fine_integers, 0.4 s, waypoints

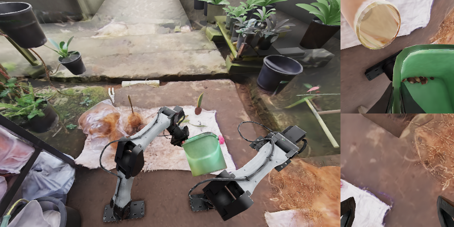R 138 -487 215, 21 -40 -89, -89 -46 0, 94. L 234 -139 169, -46 -54 -70, 6 -80 59, 8. Camera -68 -32 842, 63 -4 -78, -9 -100 -3
13834,-48677,21486,24240,-14812,5816,9400,23376,-13851,16942,24324,-1285,-6234,776

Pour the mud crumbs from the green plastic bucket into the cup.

13840,-48687,21506,24237,-14810,5823,9438,22341,-14281,14992,22745,968,-8837,0
